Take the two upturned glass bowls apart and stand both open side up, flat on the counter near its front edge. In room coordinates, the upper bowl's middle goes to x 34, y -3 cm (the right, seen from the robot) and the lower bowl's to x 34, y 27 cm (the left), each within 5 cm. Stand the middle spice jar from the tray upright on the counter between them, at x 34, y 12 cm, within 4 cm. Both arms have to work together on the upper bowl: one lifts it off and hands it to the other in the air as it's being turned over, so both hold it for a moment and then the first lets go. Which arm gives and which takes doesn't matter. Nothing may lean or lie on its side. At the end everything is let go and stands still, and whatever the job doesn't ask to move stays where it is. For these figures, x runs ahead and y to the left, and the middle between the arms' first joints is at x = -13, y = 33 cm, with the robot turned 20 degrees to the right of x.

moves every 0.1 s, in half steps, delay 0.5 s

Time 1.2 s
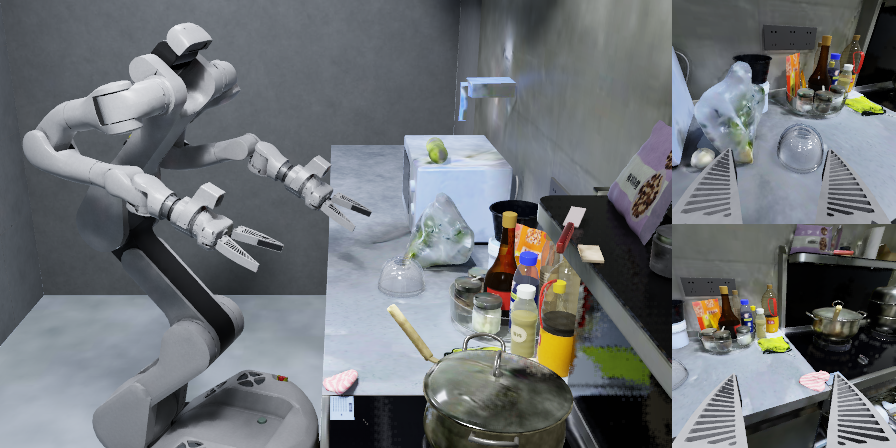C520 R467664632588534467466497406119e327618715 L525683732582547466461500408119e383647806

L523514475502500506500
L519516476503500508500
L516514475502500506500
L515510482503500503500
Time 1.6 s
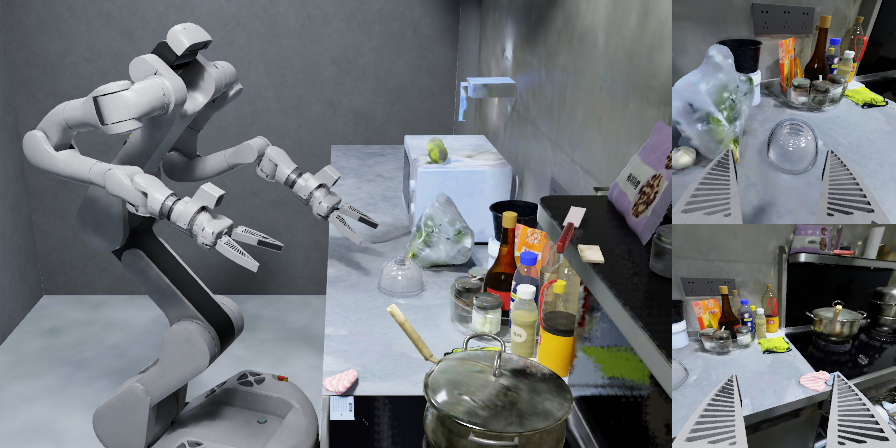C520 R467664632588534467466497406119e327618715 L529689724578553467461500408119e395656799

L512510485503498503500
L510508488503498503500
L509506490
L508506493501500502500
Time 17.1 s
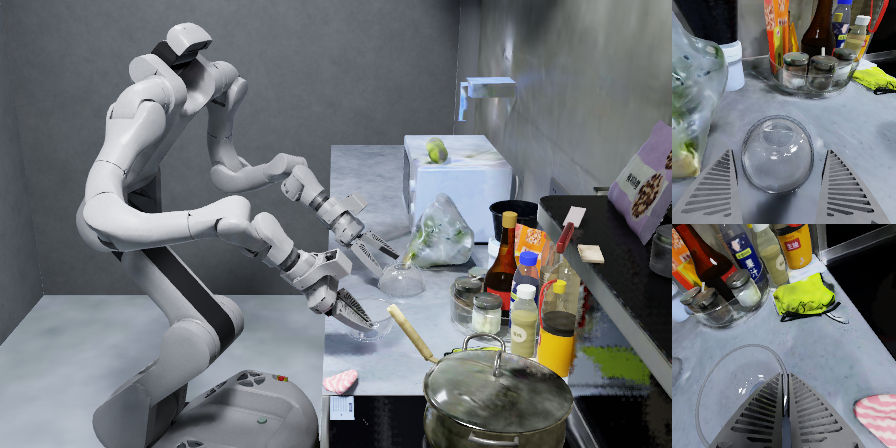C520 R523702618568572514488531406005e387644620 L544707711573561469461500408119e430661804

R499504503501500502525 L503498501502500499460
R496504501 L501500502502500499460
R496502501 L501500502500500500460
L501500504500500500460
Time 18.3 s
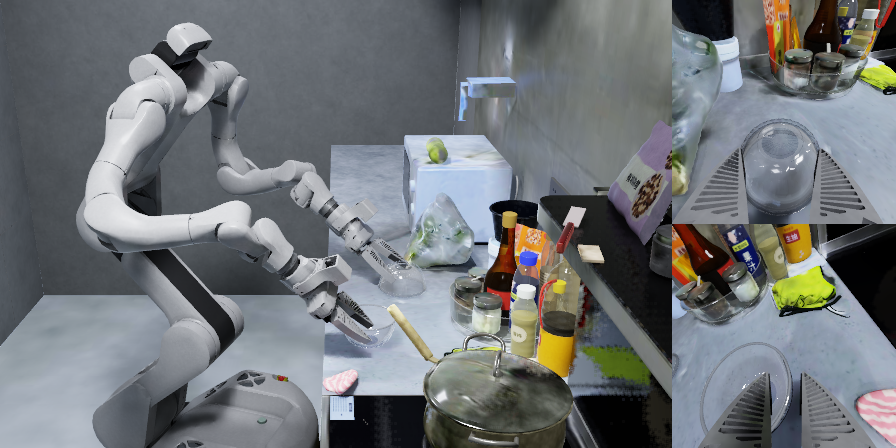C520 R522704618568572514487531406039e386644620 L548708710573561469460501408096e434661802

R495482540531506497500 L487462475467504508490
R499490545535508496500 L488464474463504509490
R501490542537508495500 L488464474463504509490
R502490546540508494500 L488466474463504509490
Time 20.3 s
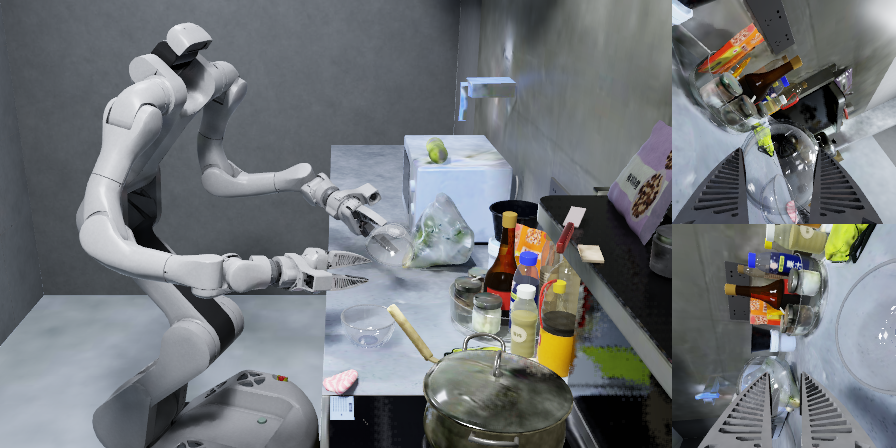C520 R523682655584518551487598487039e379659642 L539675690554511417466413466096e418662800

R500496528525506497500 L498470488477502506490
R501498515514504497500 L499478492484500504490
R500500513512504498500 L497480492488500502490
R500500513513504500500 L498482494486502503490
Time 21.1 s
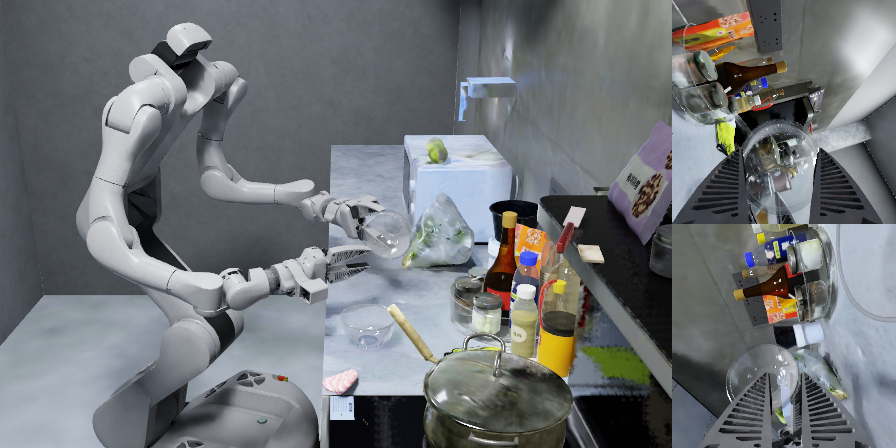C520 R524679667588495547493597523039e377663657 L536666684552489415473404496096e417663795

R500498511510502498500 L501482496488500502490
R498500507506502500500 L501484496490500502490
R497500503 L502488499
L503488501
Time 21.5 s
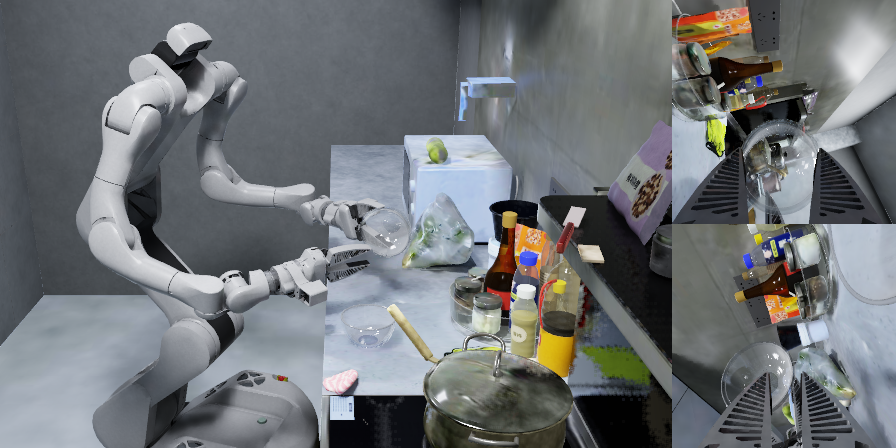C520 R524679669589491545494595529039e377664660 L536665683552484416475403503096e418664793

L503488501
L503488501
L503490501
L501492502
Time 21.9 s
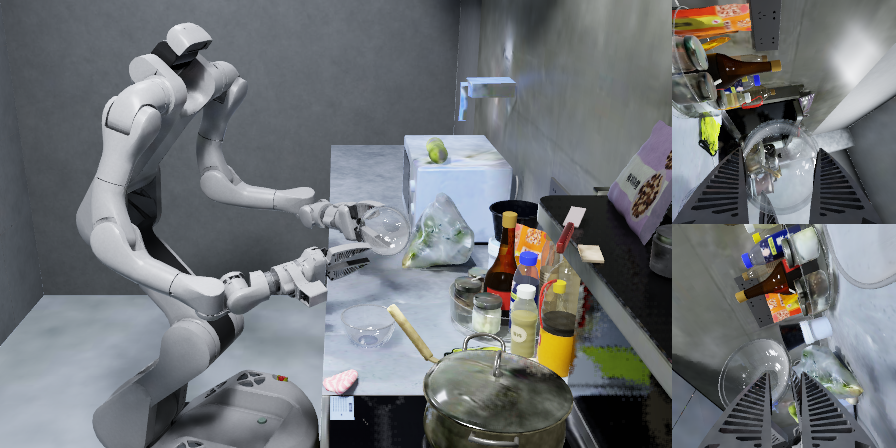C520 R524679671589489544495594533039e378664662 L535664682552481416476403507096e418664792

L500494500
hold
hold
hold
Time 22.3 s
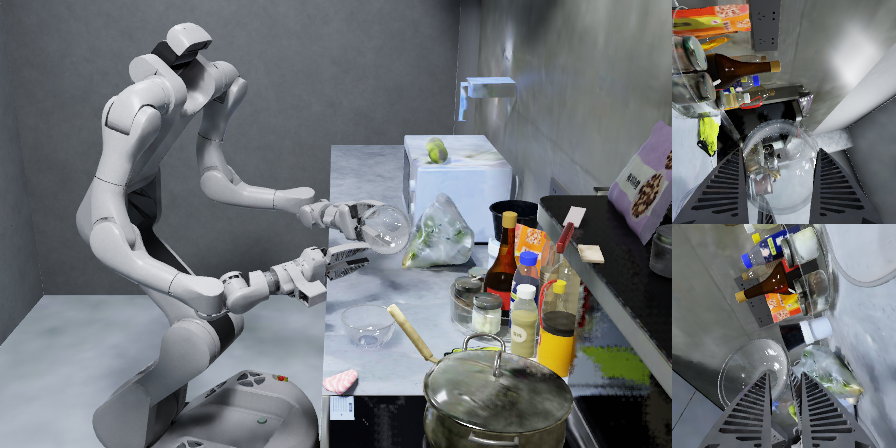C520 R523679671589489544495594534039e377664662 L536663683552481417476403508096e418664792

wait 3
R510500505
R520498508
R536494512
R549494516
R547494517
R540496515
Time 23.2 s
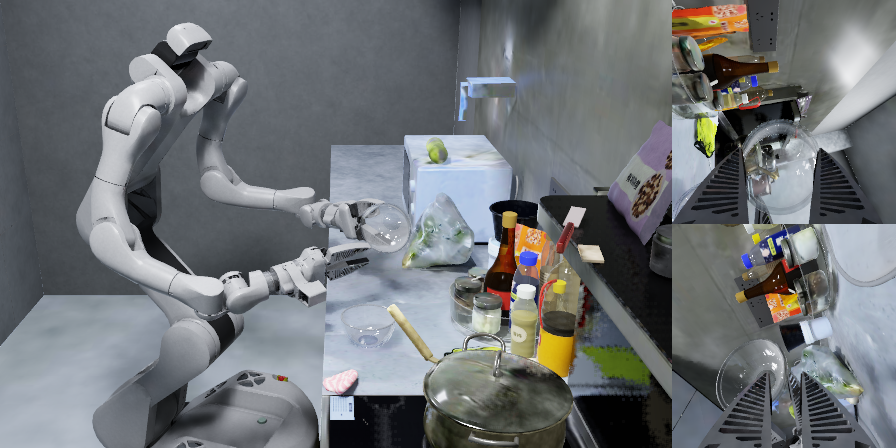C520 R524679671589489544495594534039e378664662 L536662683552480417476403508096e418664792

R529498509
R519500506
R510502505498498501461
R505504502498498501461
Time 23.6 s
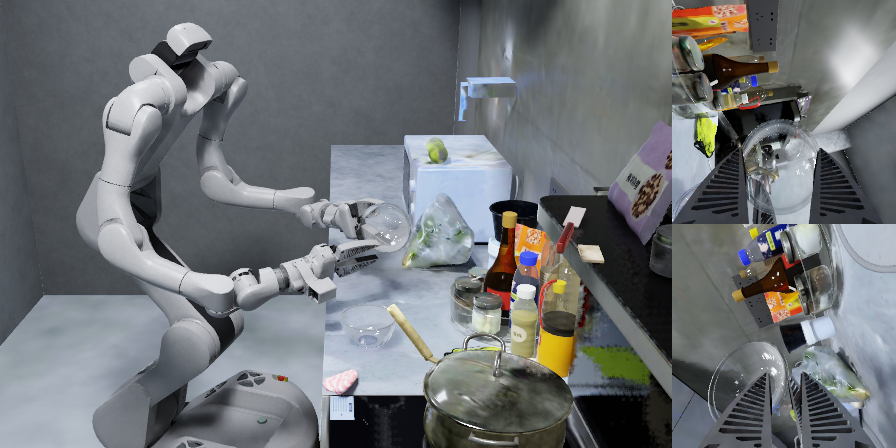C520 R531677675589489544495594535039e382665663 L536662683552480417476403508096e418664792

R503502501500500500481
R501500502500500500494
R501500502500500500494
R500500500499500498494
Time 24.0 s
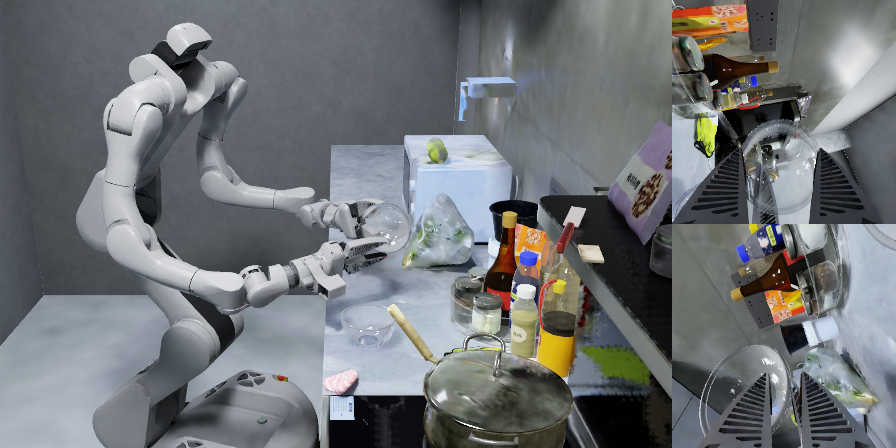C520 R535677676589488544495594535029e386665664 L536662683552480417476403508096e418664792

L500502500502502499525
L500502500502502499525
L501502502500500500524
L501502502500500500505
hold
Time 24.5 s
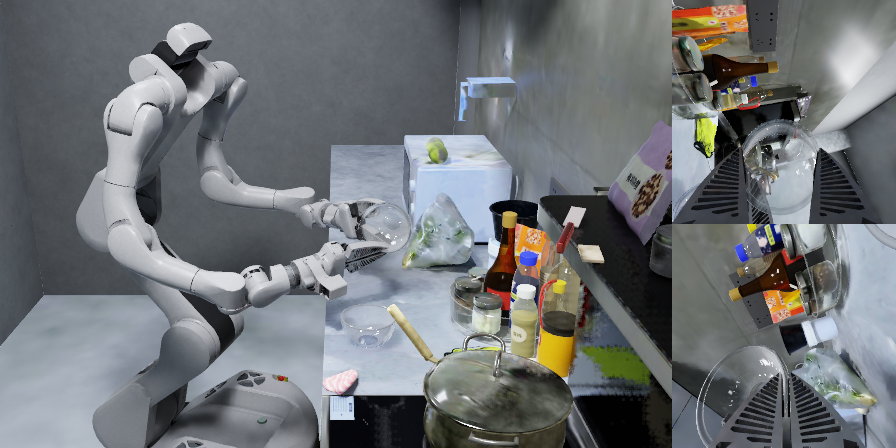C520 R535677676589489544495594534006e386665664 L536662683552480417476403508096e418664792

hold
hold
R499500496 L495504510
R497500492 L488506519
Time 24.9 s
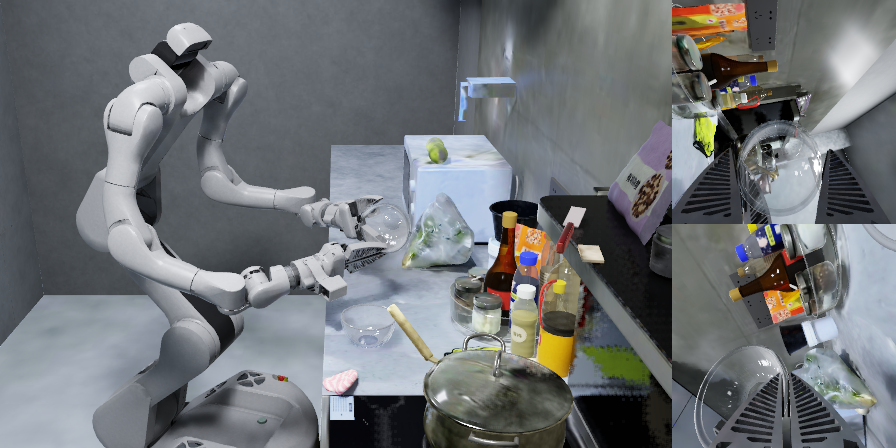C520 R535677676589489544495594534006e386665664 L536662682551480417475403509119e418664792

R495500487496498501495 L474512539
R493500481494498500495 L462512554
R495496481 L471512538
R498498488493498498495 L471512538501498502500
R497500492487494498495 L465510551500494500500
R497502491482494498495 L458514560500494500500
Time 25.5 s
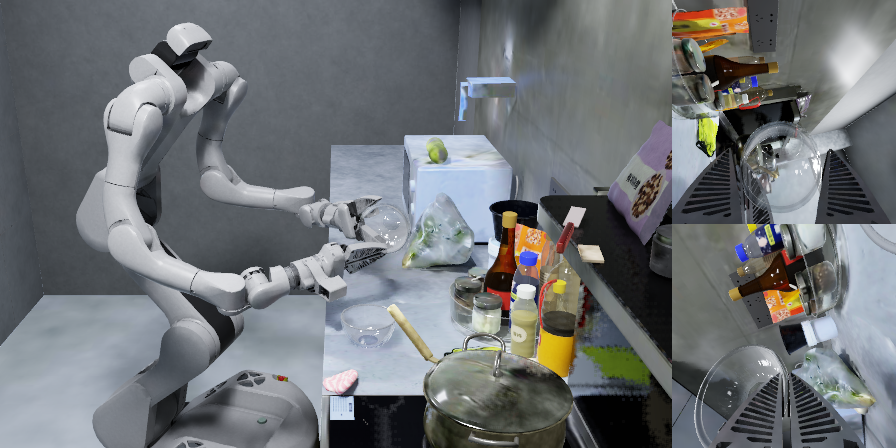C520 R535678676589489545494594533006e387665663 L534663687551479417475404509119e416663795

R497504497480492497495 L457514563501492502500
R497502503478492497495 L458514565503490501500
R499500509478490497495 L458512565501490502500
R501500508486494497495 L474510539501494502500
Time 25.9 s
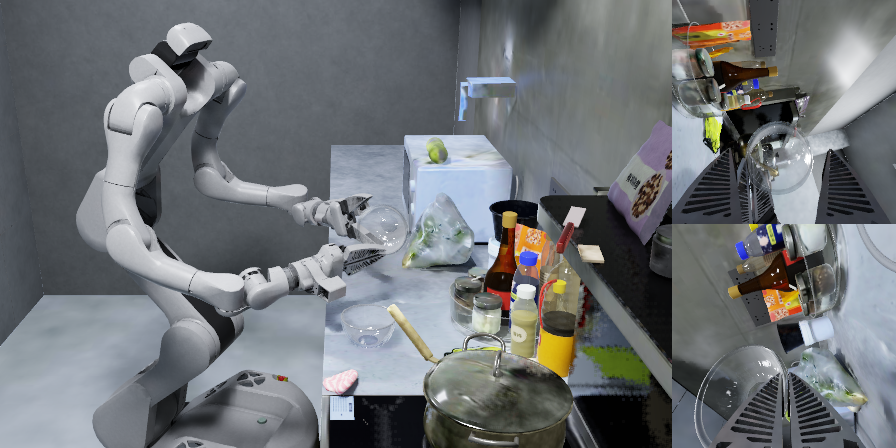C520 R534678675588491547494596529006e387664660 L529664695552479417475403508119e410661799

R501500508486494497495 L474508539500492500500
R498502511480492497495 L466502553500488500500
R498502513476490498495 L460510564503488501500
R499504515473488497495 L459500562503490501500
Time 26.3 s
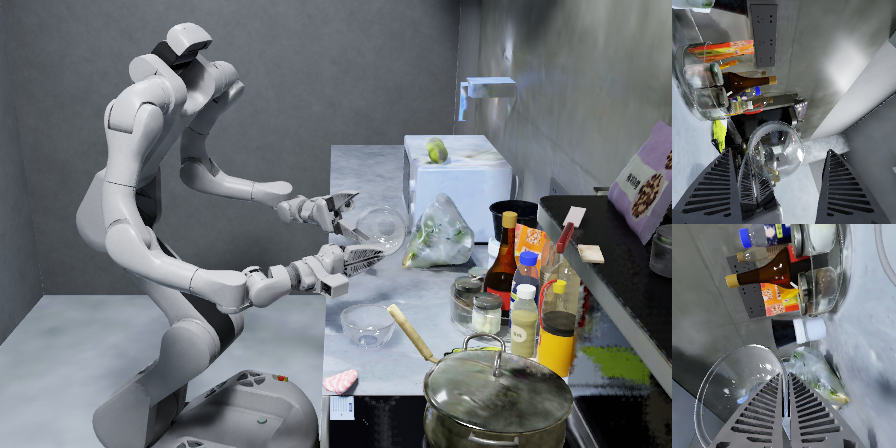C520 R533680675584498554494599513006e388663655 L520666709558480421475403507119e397655804

R497506516471488496495 L460486559503490501500
R500500511478490497495 L471484543500492500500
R498502513476490498495 L478472532500494500500
R498508518469486496495 L481458530500494500500
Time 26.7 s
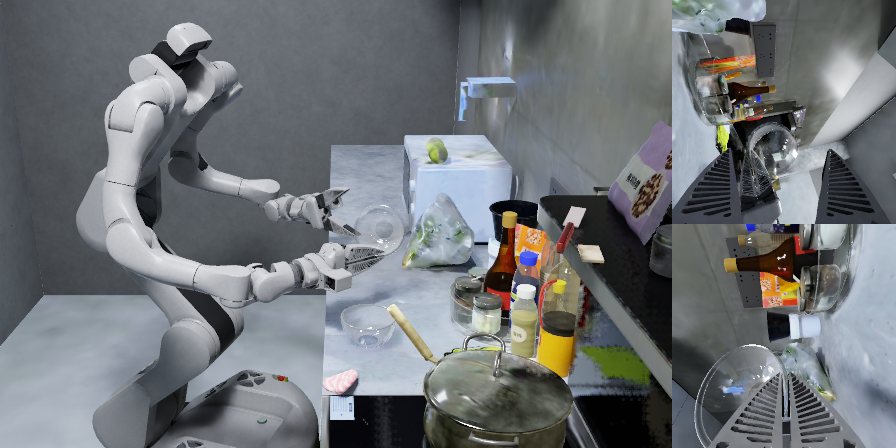C520 R533681677581504558495600500006e389662652 L514667719563479425475403506119e387650807

R497508520464484496495 L486462520
R500506517464484494495 L490472508
R500504517464486494495 L496486501e497488514
R500504517464486496495 L498496501e501494515
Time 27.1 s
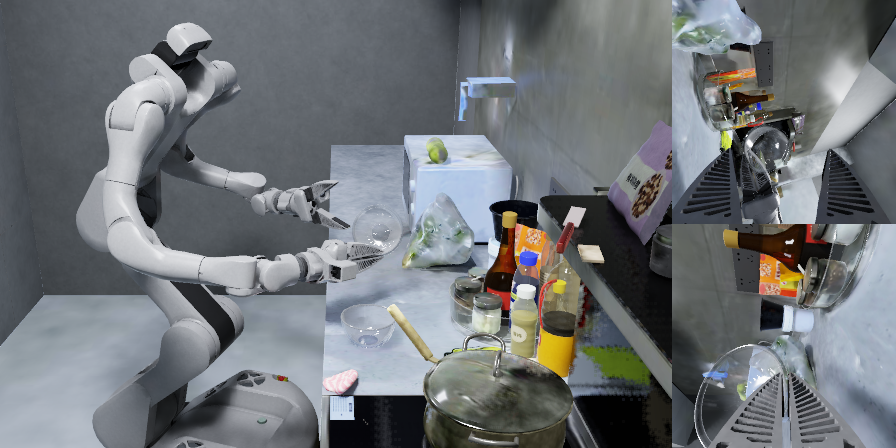C520 R532683680577513562497599484006e391661648 L509664727566480428474403504119e379644808

R498504518464484496495
R500506517464484496495
R502504516464486494495e527490488
R500504517466486493495
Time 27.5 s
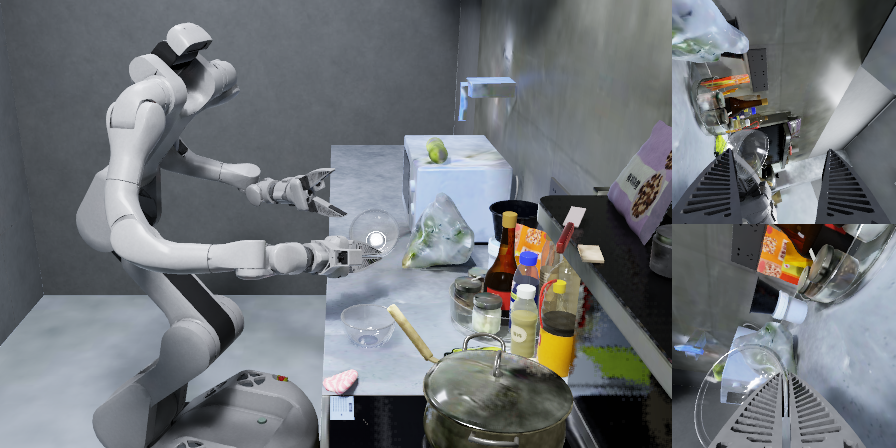C520 R532685684571527565502592460006e394659643 L507657731568479429474404503119e374639809

R499504520466484495495
R500504517464484496495
R503502514464486494495
R504502516464486494495e532480478
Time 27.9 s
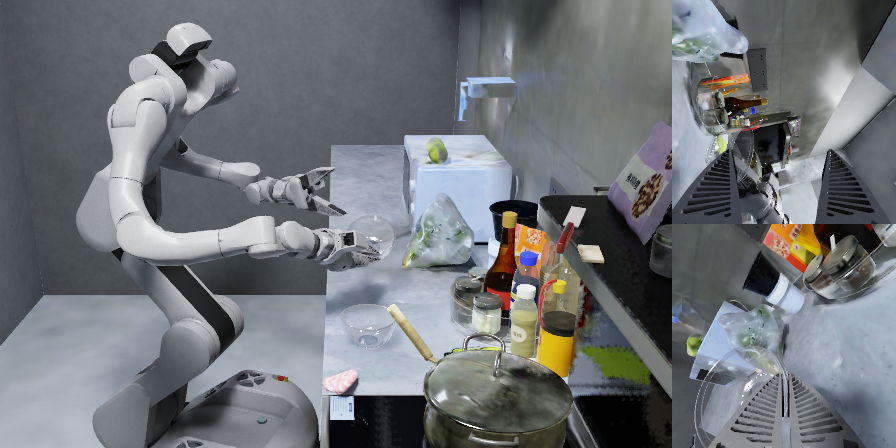C520 R531688688564542564509579439006e398657639 L507657731568480429474403503119e374638810

R503512514466484495495e533476473
R508512505470486494495
R511506496479494495495
R506506500486496497495
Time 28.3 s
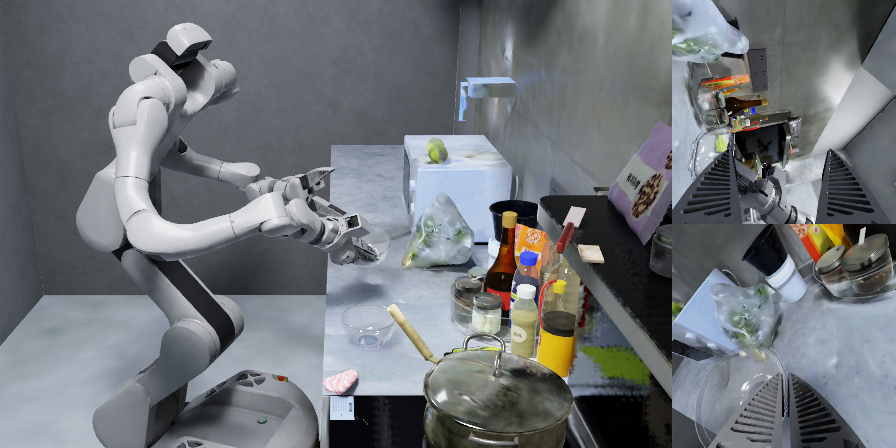C520 R530691692558557558520559422006e405655637 L507657731568480429474403503119e374638810

R503512503489496498495e508486480
R501514504490496497495e506482476
R511502494492498495495
R509500497492498496495
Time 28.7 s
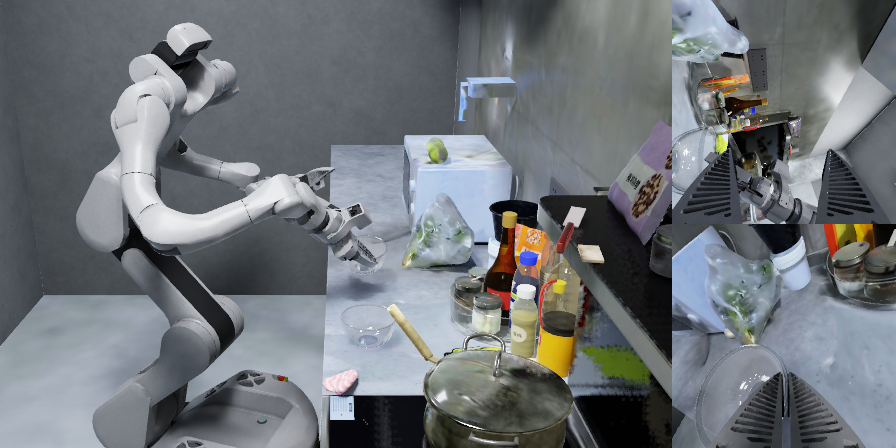C520 R530694695554567551528543414006e409652634 L507657731568480429474403503119e374638810

R506502500
R504506499495498498495
R502510499e503490486
R504504501497498499495e505488483
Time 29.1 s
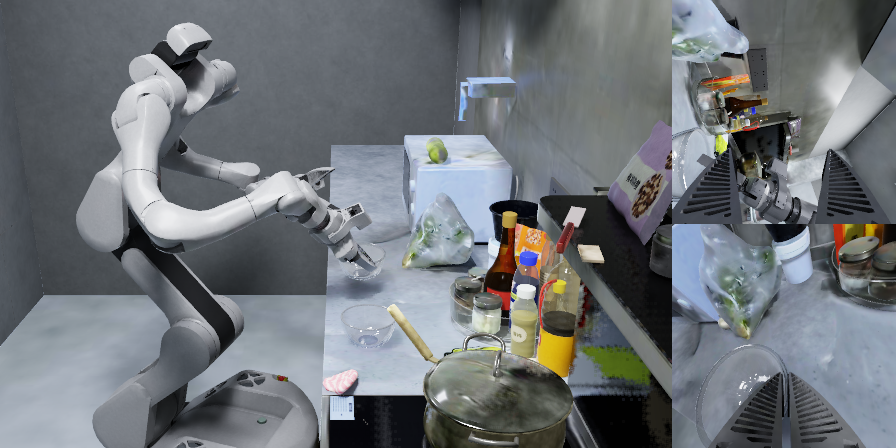C520 R529698695553571547531535412006e411650632 L507657731568480429474403503119e374638810

R509494497
R506492500
R503496501
R503496503
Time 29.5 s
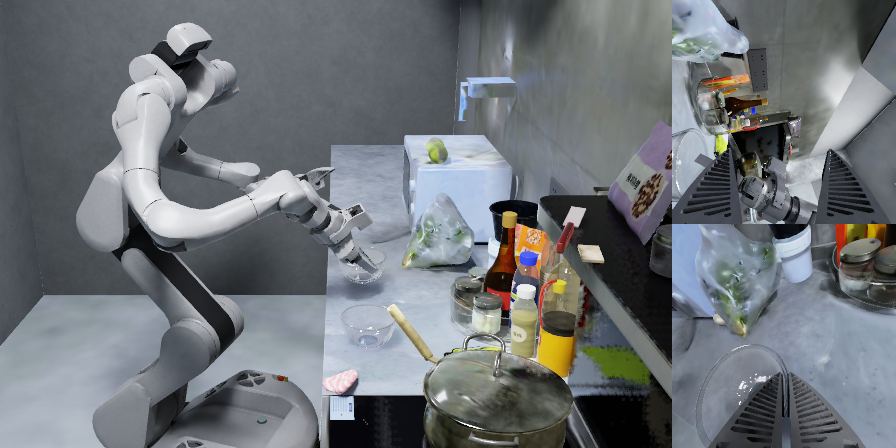C520 R529701696553572545533531411006e412649631 L507657731568480429474403503119e374638810

R503496503
R501496502
hold
hold
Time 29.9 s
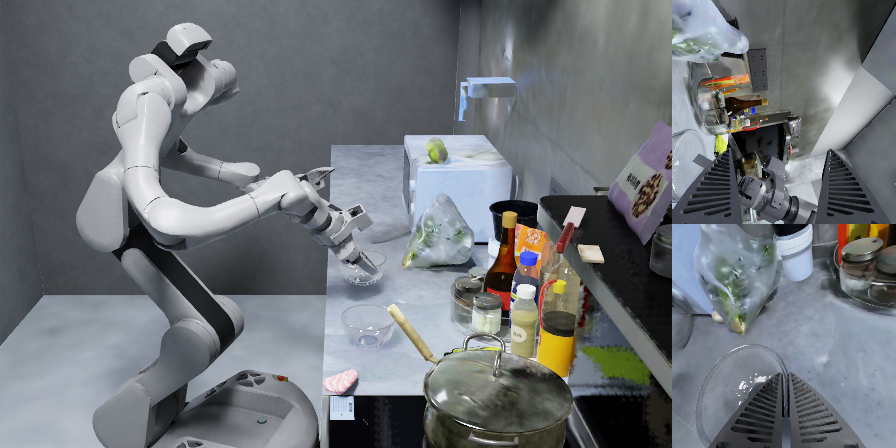C520 R530700695553572545534530411006e412648630 L507657731568480429474403503119e374638810

hold
R500504500
R500510500
R500518500
R499528498
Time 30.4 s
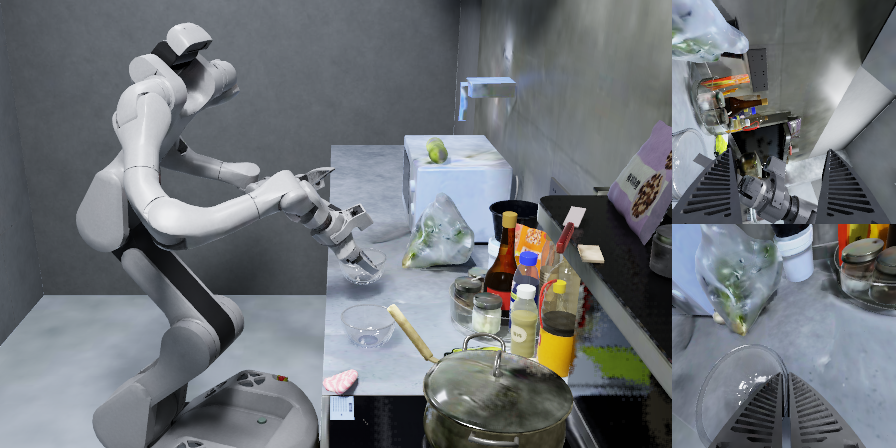C520 R530700695553572545534531411006e412648630 L507657731568480429474403503119e374638810

R497524499
R497520499
R499512496498500501535
R499508496498500501535
R497506499498500501525
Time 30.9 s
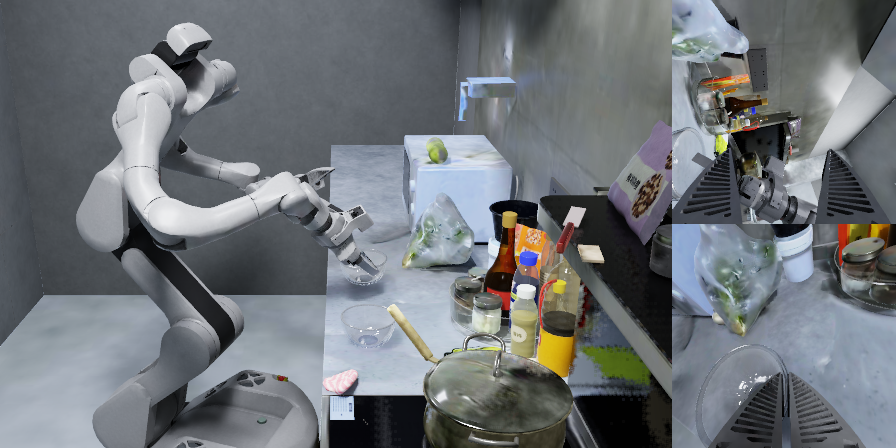C520 R531701696553571545534531411006e412648630 L507657731568480429474403503119e374638810

R497506497
R497506499
R497506499
R497506499
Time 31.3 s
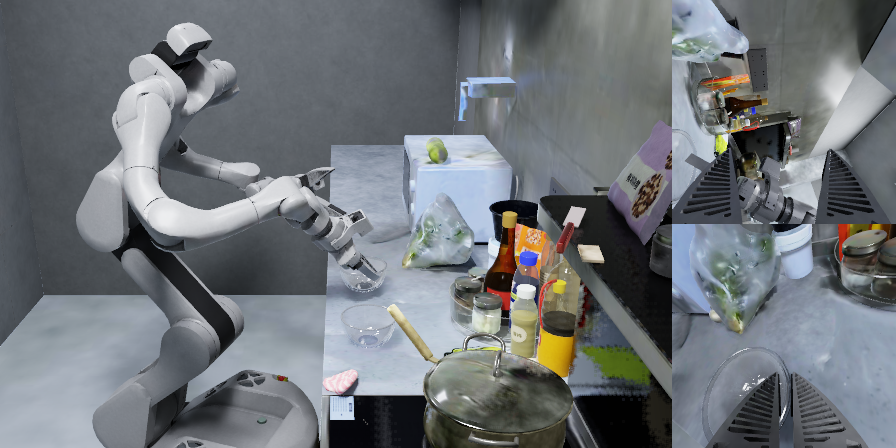C520 R531703696553572545534531411036e411649630 L507657731568480429474403503119e374638810

R496496495
R494486496
R494462496
R497446491
R510438479499502496540
R521436471496504495540e521472475
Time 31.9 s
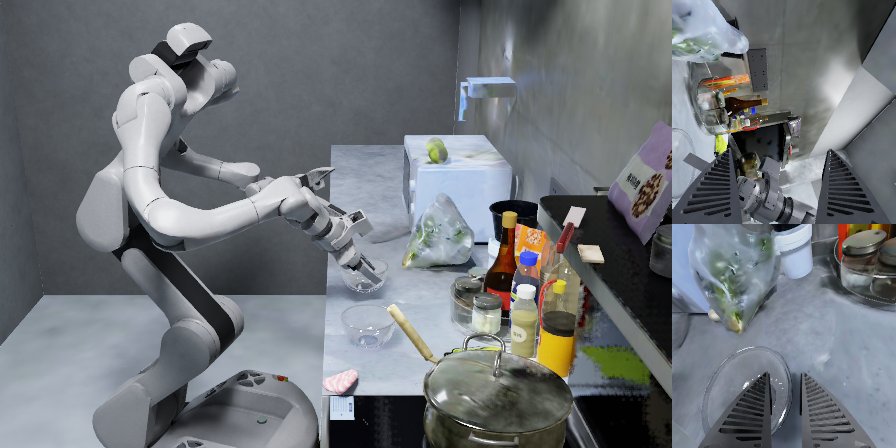C520 R530704695553572544534530411039e411648630 L507657731568480429474403503119e374638810

R541450461492506495536e532470478
R558462455489508493517
R552474466493506494508
R549482471494504496500
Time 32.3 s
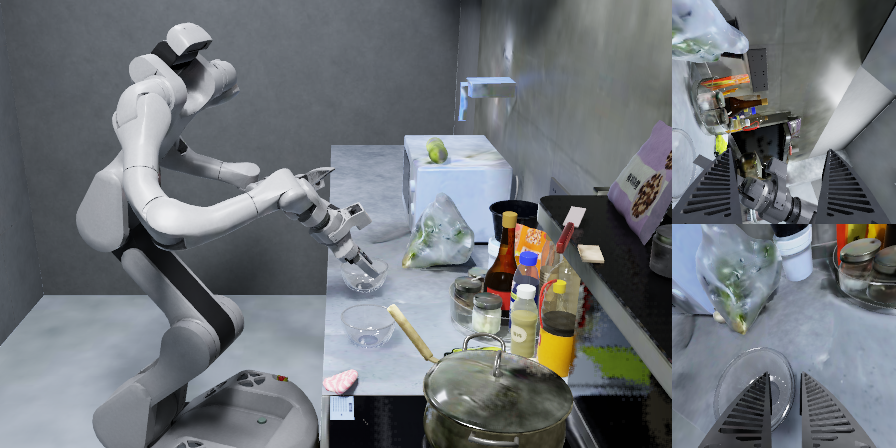C520 R529698694553572544533530411048e412647629 L507657731568480429474403503119e374638810

R556490462492506495500
R564486459489508493500
R563486462489506493500e535476498
R568484460491506493500e537474497
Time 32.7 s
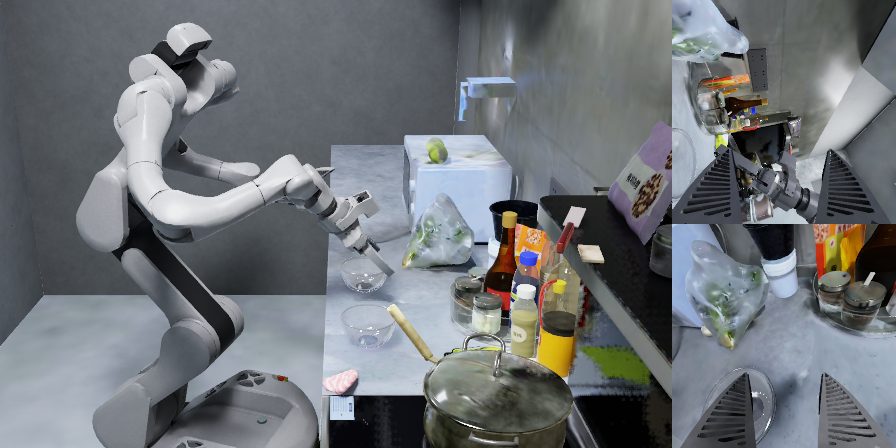C520 R537689686557573538530524408091e418643626 L507657731568480429474403503119e374638810

R571478455491508493500
R568482458491508493500
R565484461491508493500
R558484466493506494500
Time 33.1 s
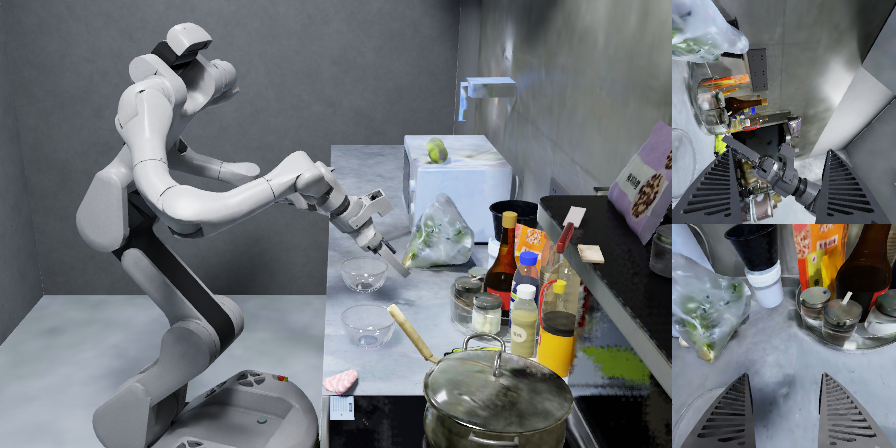C520 R548689679561574530527516405091e424640627 L507657731568480429474403503119e374638810

R541486479496504495500
R536488482496504495500
R532490484494504496500
R531490485
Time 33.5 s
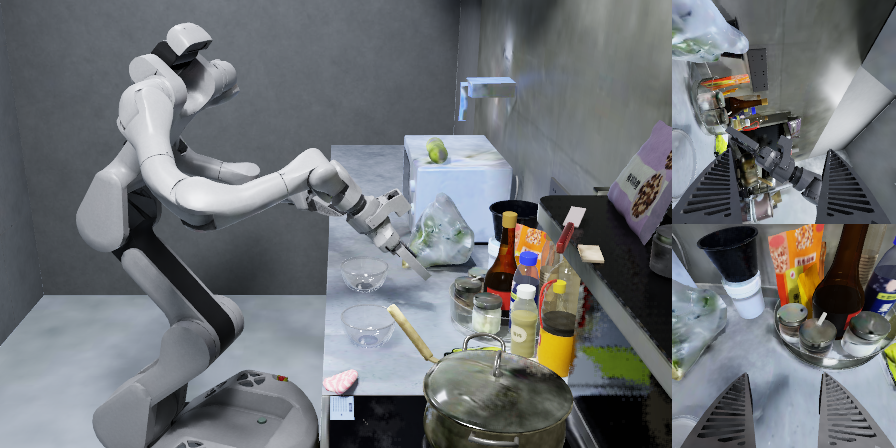C520 R561687669565573521522508403091e431636628 L507657731568480429474403503119e374638810

R525490487497502497500
R521490488
R516492492
R516494492499502498500
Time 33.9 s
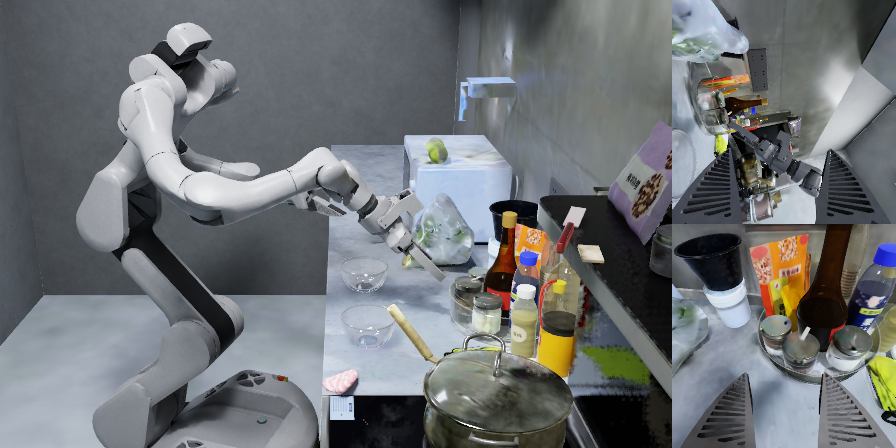C520 R567686665567572517520504402091e434635630 L507657731568480429474403503119e374638810

R515494494497502497500
R515494494
R516492492
R512492493
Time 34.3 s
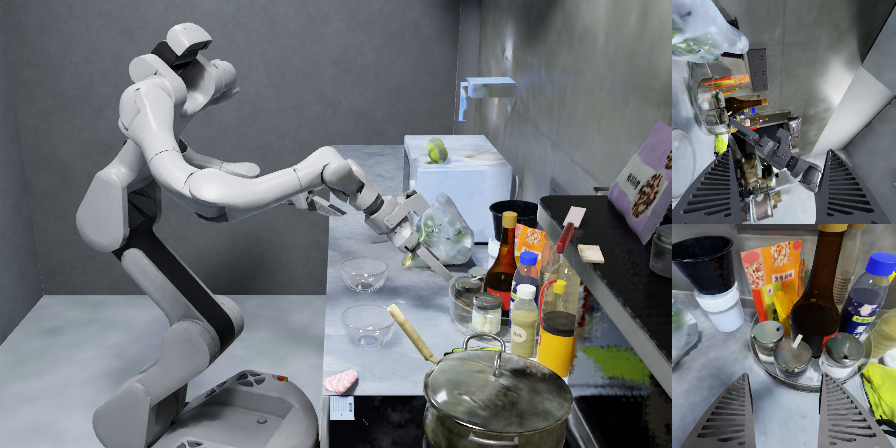C520 R571685663568572515519503402091e436633631 L507657731568480429474403503119e374638810

R508494497
R504496501
R504496501
R504496501
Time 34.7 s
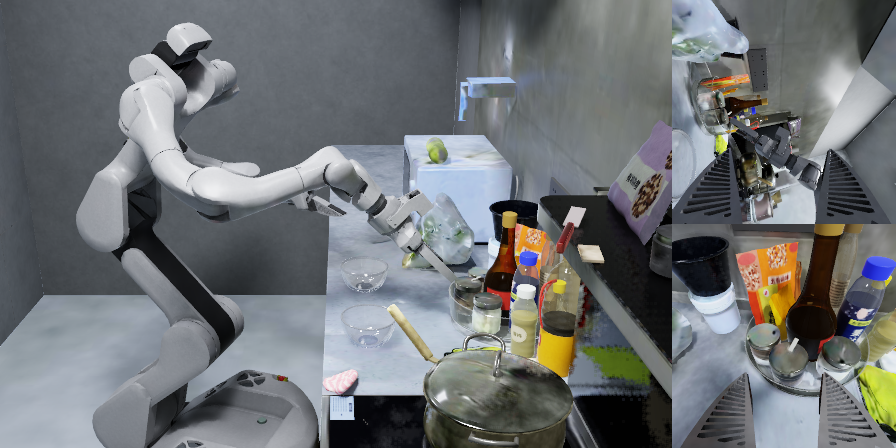C520 R573685662569571513518501402091e438633631 L507657731568480429474403503119e374638810

R504496501
R502496499
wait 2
R507506502
R513514502
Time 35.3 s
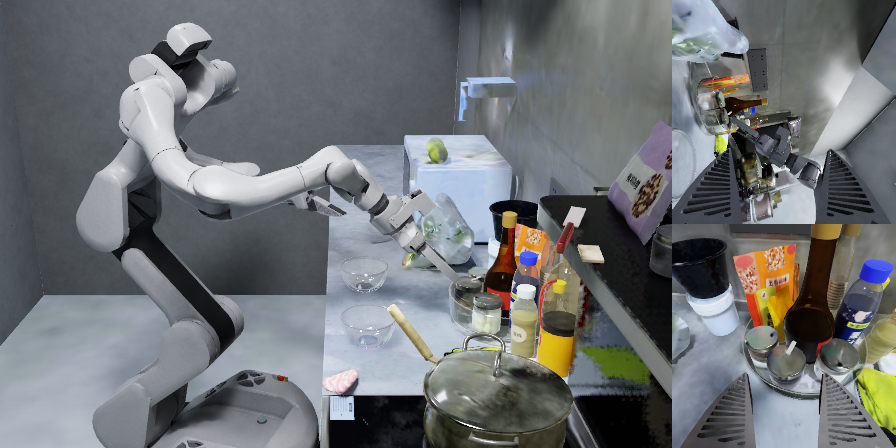C520 R574685661569571513518501402091e438632631 L507657731568480429474403503119e374638810

R524528502
R535538502
R536538504
R534530507
R528524507
R524518506
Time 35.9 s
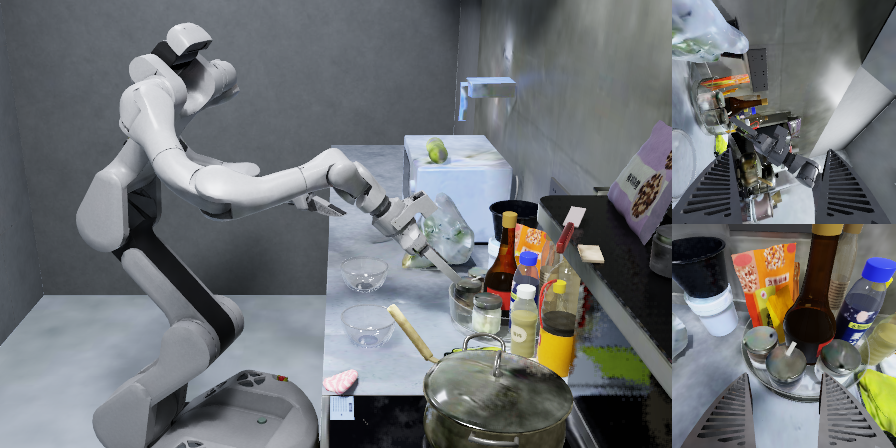C520 R576687661569571513518501402091e439632633 L507657731568480429474403503119e374638810

R517512505
R511508502
R505504502500502500460
R503502501500502500460
